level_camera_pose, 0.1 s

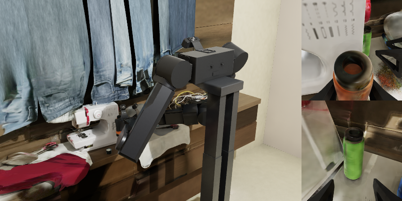R -139 821 1860, -87 33 37, 39 -1 92, 52. L -170 761 1709, -39 35 85, 91 1 41, 39. Camera 906, 0 34 94, 100 0 0
R465705715413533537539499592052 L458690677461535585591501541039

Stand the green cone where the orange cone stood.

R464706716414534537539499592053 L457690677460535585590501543027
